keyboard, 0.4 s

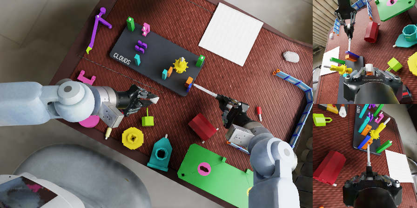R 206 1062 178, -24 75 62, 42 -49 76, 18. L -8 1038 174, 64 75 15, -46 53 -71, 21. Camera 1118, 0 99 15, 100 0 0

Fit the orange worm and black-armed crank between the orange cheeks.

R> x18 L> d72 r11 w59 i22 q1 l12 x21
